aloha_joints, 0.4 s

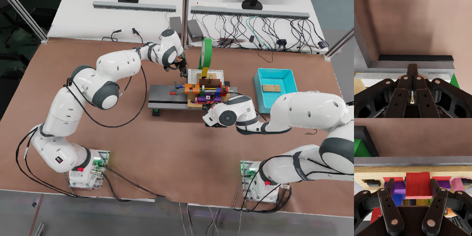R joints 25 -10 21 -154 -75 158 -66, 357 -204 170, 61 4 -79, -4 100 2, 64. L joints -38 48 -2 -70 -17 129 -123, 585 -39 142, 0 -31 -95, 100 4 -1, 1. Camera -163 -22 1113, 41 2 -91, 7 -100 1
[-0.667, 0.846, -0.037, -1.217, -0.292, 2.244, -2.142, 0.01, 0.439, -0.167, 0.362, -2.685, -1.309, 2.754, -1.155, 0.73]

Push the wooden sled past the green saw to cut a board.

[-0.693, 0.913, -0.027, -1.096, -0.271, 2.211, -2.177, 0.00, 0.419, -0.197, 0.343, -2.718, -1.351, 2.761, -1.151, 0.73]
